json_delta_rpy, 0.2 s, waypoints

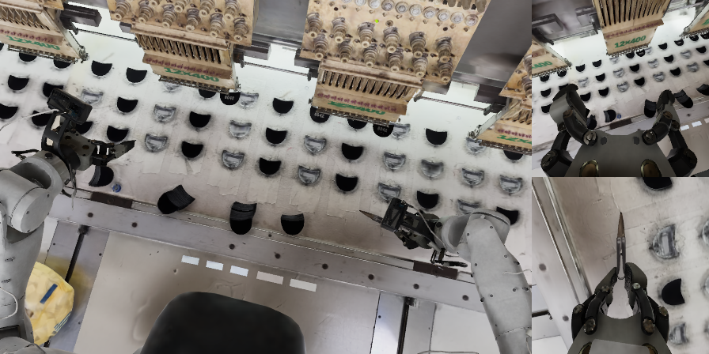R 441 -308 20, 13 52 -85, 97 -24 0, 13. L 464 346 265, 80 -22 -56, -27 -96 -1, 120. Camera 180 -44 1194, 26 6 -96, 21 -98 0

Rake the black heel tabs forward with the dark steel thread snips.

{"right": {"position": {"x": 0.0, "y": 0.1, "z": -0.1}, "grip": 0.00}}
